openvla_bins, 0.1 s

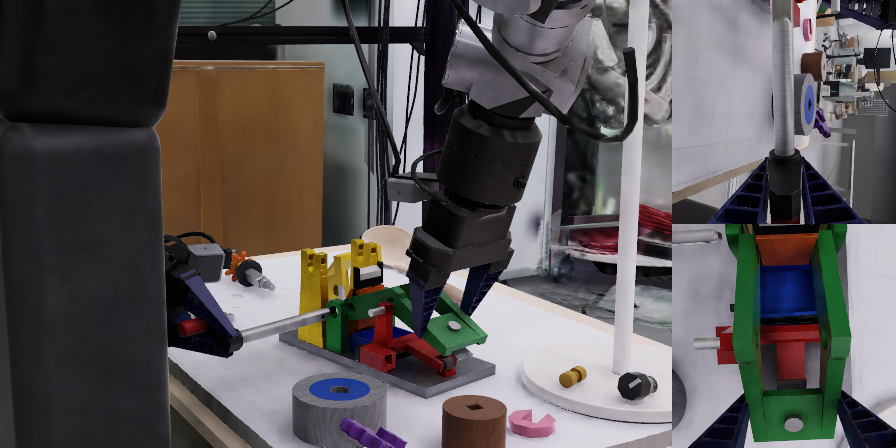R 111 104 1037, -25 85 47, 75 -14 64, 64. L -112 120 1008, 79 46 -40, 25 -85 -47, 24. Camera 385, 0 -98 -21

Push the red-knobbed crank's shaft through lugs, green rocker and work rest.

127 128 129 128 128 128 56 128 128 128 128 128 128 0
